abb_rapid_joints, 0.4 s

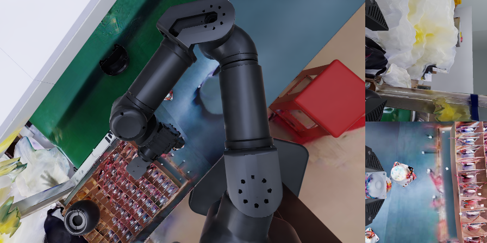R joints -87 -71 84 -135 -147 85 -57, 233 -235 117, 0 3 -100, 88 -48 -2, 44. L joints 3 13 35 -144 8 63 -43, 481 349 240, 94 -23 -25, -24 -97 -2, 108. Camera 94 -336 853, 16 6 -99, -96 -24 -17
T_ROB_R: MoveAbsJ [-86.8,-71.4,84.3,-135.0,-147.2,84.6,-56.6], vmax, fine, tool0;
T_ROB_R: g_MoveTo 44.2;
T_ROB_L: MoveAbsJ [3.0,12.7,35.2,-144.4,7.7,62.9,-42.9], vmax, fine, tool0;
T_ROB_L: g_MoveTo 107.8;

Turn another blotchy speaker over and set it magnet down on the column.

T_ROB_R: MoveAbsJ [-104.4,-52.1,107.9,-127.5,-165.9,80.0,-72.3], vmax, fine, tool0;
T_ROB_R: g_MoveTo 0.0;
